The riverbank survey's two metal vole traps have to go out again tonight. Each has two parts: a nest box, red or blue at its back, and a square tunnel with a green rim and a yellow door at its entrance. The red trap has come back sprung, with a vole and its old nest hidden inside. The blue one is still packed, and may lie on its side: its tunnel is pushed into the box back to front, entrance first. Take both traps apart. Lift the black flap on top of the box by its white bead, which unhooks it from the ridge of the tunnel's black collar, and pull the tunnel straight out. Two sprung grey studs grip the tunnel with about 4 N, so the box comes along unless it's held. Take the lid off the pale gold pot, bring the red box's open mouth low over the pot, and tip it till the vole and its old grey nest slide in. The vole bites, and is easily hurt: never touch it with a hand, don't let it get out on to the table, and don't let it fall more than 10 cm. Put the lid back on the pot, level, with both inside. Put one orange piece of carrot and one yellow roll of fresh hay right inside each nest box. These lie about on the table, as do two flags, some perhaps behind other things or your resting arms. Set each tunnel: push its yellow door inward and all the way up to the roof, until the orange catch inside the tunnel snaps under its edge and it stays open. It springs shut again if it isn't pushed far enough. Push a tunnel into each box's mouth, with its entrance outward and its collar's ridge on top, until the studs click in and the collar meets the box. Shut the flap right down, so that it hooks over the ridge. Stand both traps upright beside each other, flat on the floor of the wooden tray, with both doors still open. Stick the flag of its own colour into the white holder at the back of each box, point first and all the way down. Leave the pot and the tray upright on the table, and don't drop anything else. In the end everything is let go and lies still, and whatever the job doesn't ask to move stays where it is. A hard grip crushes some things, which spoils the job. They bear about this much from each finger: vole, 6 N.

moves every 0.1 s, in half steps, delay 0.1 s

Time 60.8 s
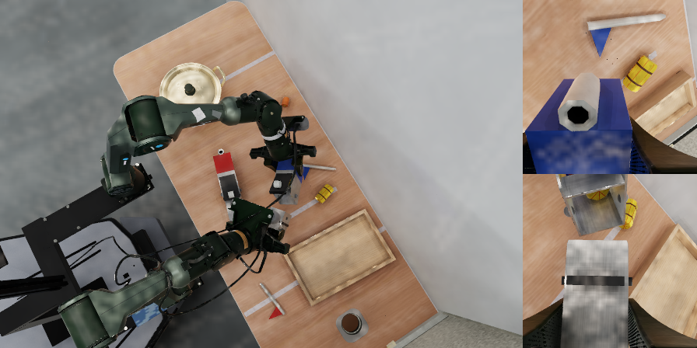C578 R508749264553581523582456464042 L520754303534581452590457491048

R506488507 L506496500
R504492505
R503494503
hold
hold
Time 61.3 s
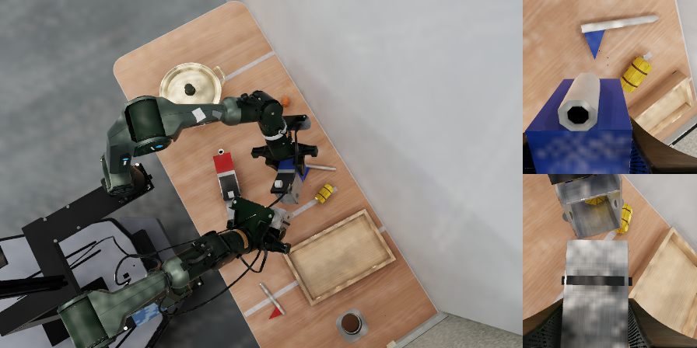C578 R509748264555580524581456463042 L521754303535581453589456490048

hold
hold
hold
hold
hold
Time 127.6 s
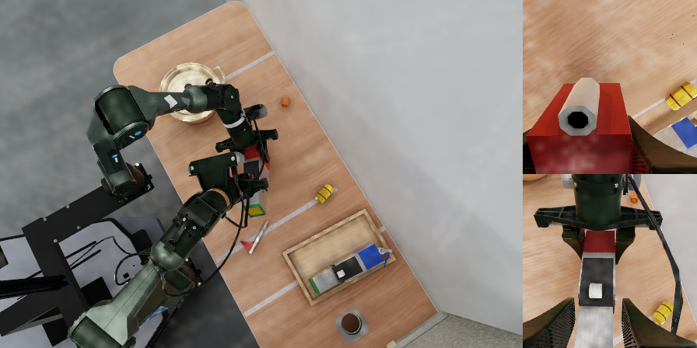C578 R490730292529585544592462512035 L498762312539577450591461510048

R498502509 L508476500496502495490
R498502507 L508476500496502495490
R497504505 L507480502
R499504502 L505484503
L502490501
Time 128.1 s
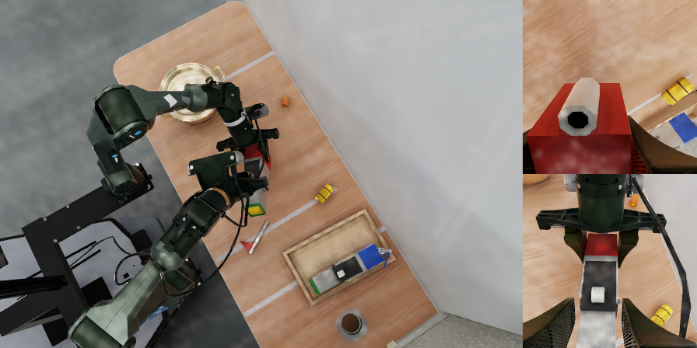C578 R489730293529584546591461513035 L499760312539576448591459510048

L502494499
L502496499
L500496500
hold
hold
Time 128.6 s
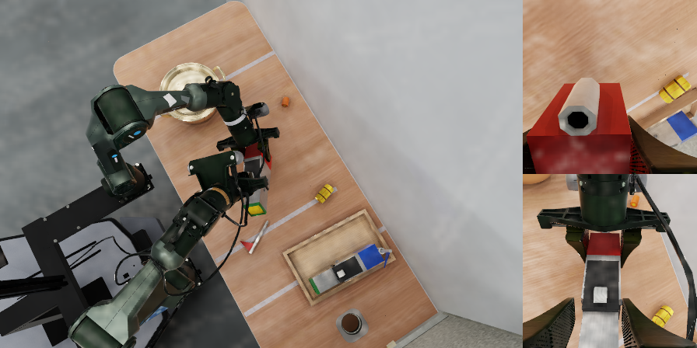C578 R489730293529584546591461513035 L499760312540576448591459510048

hold
hold
R507522508
R511544518
R515554523502502501500
R516552527
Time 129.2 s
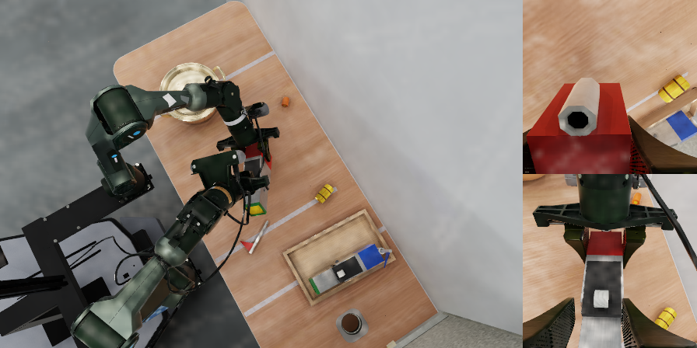C578 R490734295529584545592462513035 L499759312540576448590459510048

R515536523
R514524519
R507512510
R504504505
hold
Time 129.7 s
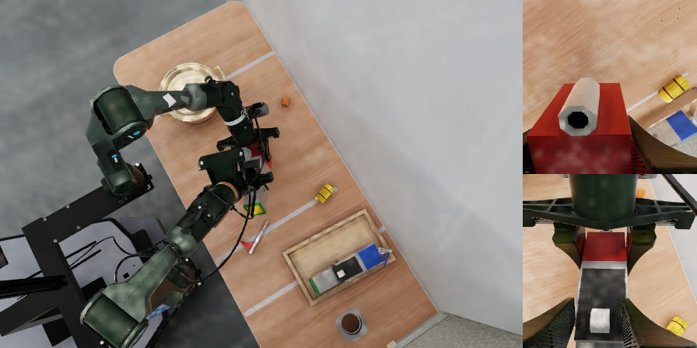C578 R493741298529584546592462512035 L499759312540576448590459510048

hold
R500498500500500500474
R500498500500500500474
R500498500500500500487
R500500500
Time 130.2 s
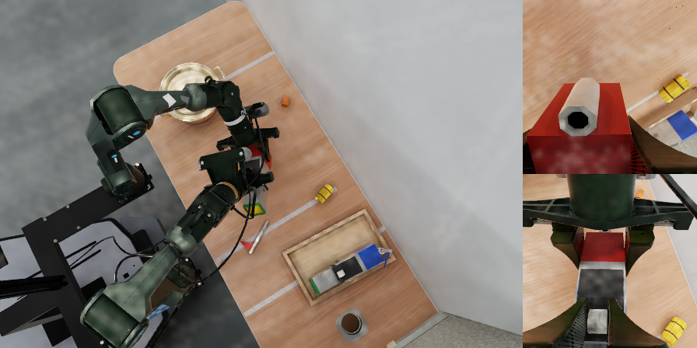C578 R493741298529584546592462512014 L499759312540576448590458509048

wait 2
R493490510500498500506
R487478520
R484472530
R482474532
R490484522
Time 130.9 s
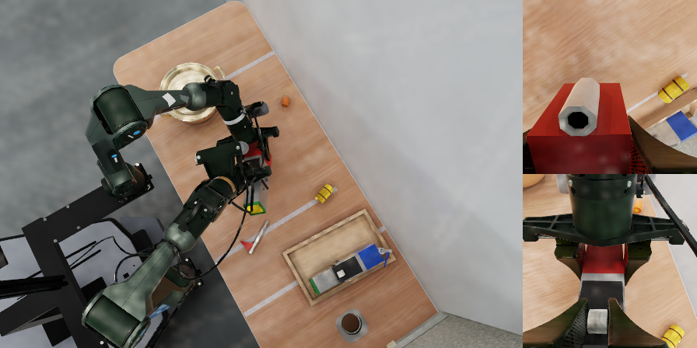C578 R491738302528583548592462512014 L499759312540576448590458510048

R495492510
hold
hold
R499498498498500501540
R499498498498500501540
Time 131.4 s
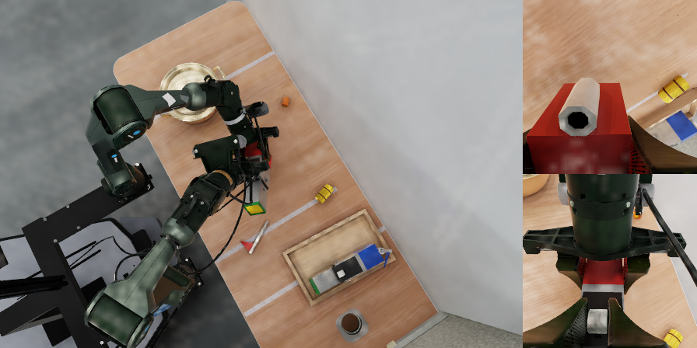C578 R490737304528584547592462512020 L499759312540575448590458510048

R500498500499500498529
R502496501501500498509
R502498501
R504498501
R504498501
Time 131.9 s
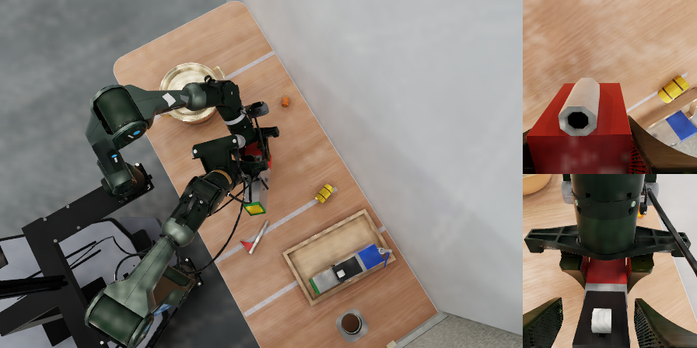C578 R490737304528584546592462513055 L499759312540575448590458510048

hold
R505500488
R506504477
R511510451498502501513
R512514434499500502513
R513518421499500502508
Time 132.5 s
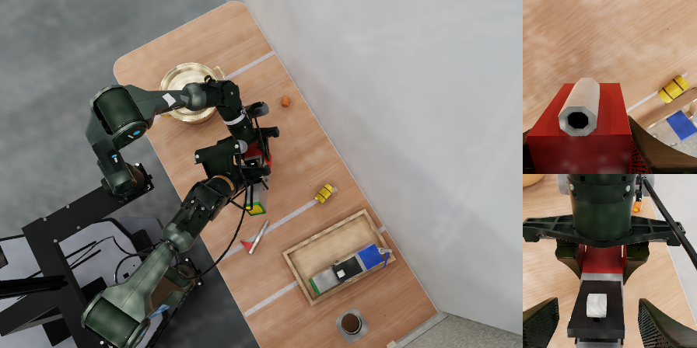C578 R492737300529584546591461512064 L499759312540575448590458510048

R511520418
R508524427
R504526436
R504532463
R504536486
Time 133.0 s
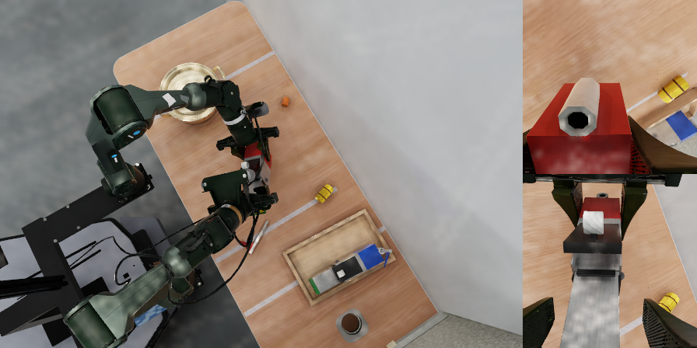C578 R495741285530584546591461513069 L499759312540575448590458510048

R506538505
R510540514
R508536514
R504530513
R498520507
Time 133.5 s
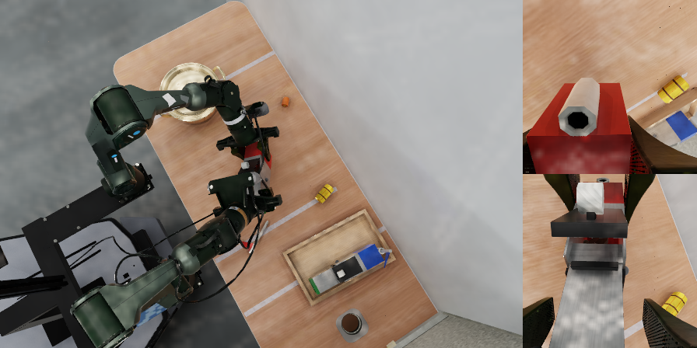C578 R498747286529584546591461512069 L499759312540575448590458510048

R495514504
R492510500
R492510500
R492510500
R492510500
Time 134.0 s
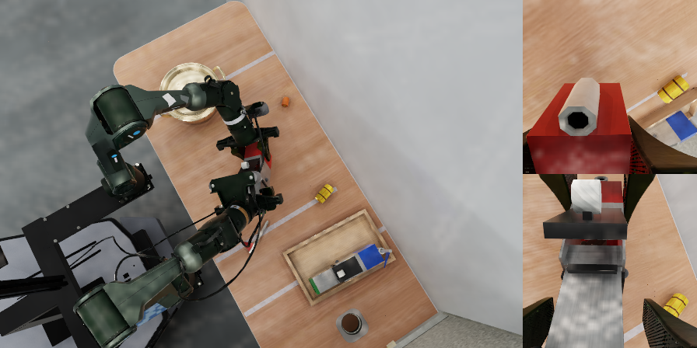C578 R498748287529583547591461512069 L499759312540575448590458510048

R494508500501500502460
R496504499500500500460
R498502501500500500460
R500500500500500500460
R500500500500500500460
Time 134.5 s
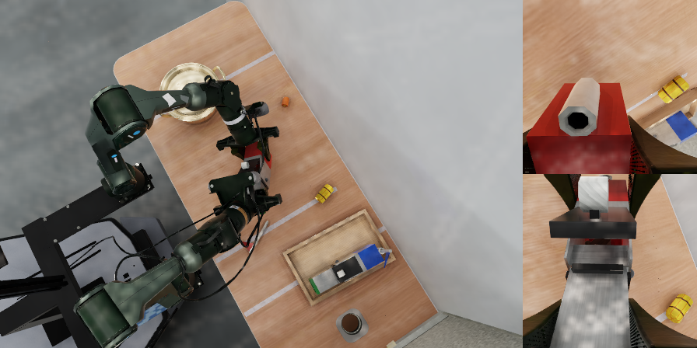C578 R498749287529584547592462512042 L499759312540576448590458510048

R500500500500500500460
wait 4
R496496495496500501490
R493494492
R491488482490504501490
R490482472485504500490
